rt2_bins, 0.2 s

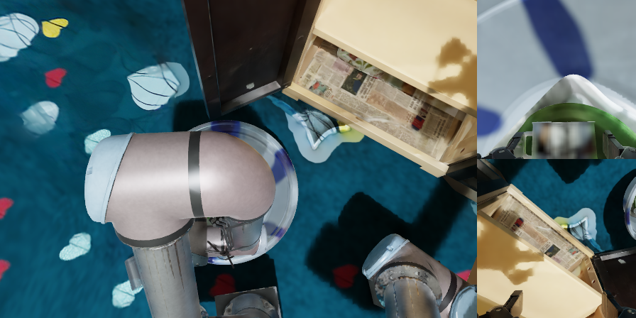R 376 -274 622, 47 3 -88, -2 100 3, 87. L 313 196 60, -3 -47 -88, -65 68 -34, 87. Camera 209 219 1101, 24 -4 -97, -14 -99 0

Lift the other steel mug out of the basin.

0 128 128 128 128 128 128 0 128 129 129 128 127 129 116
